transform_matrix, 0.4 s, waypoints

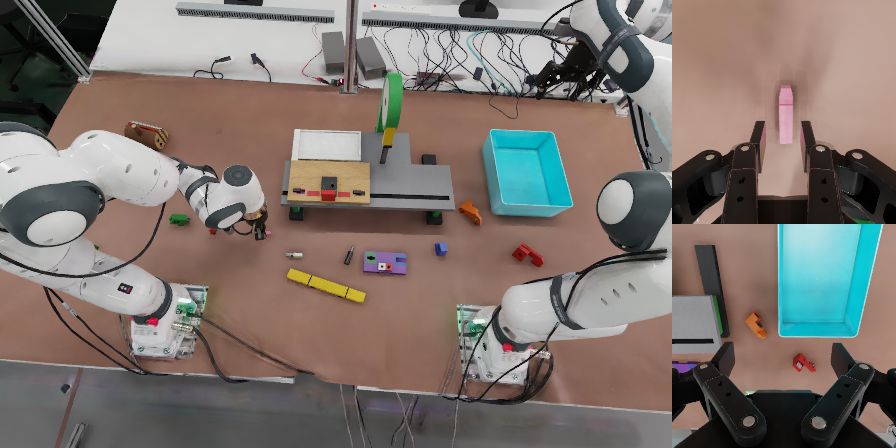R 549 -569 427, -8 -1 -100, 3 -100 0, 88. L 270 252 49, 0 1 -100, 97 24 1, 29. Camera -163 -22 1113, 41 2 -91, 7 -100 1
right matrix: 0.996 0.027 -0.082 0.549 0.026 -1.000 -0.006 -0.569 -0.082 0.004 -0.997 0.427; gripper: 0.088
left matrix: -0.243 0.970 0.003 0.270 0.970 0.243 0.013 0.252 0.012 0.006 -1.000 0.049; gripper: 0.029

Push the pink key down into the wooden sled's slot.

left matrix: -0.255 0.967 0.005 0.275 0.967 0.255 0.009 0.242 0.007 0.007 -1.000 0.044
